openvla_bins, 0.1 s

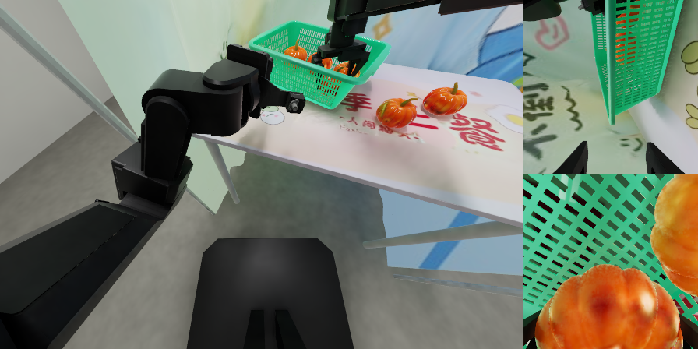R 215 -274 442, 14 64 76, 99 -9 -11, 83. L 2 -214 309, 34 -70 62, -15 62 77, 39. Base. Camera 288, 0 -50 -87

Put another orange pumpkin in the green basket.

128 128 128 128 128 128 249 128 128 128 128 128 128 103 128 128 128
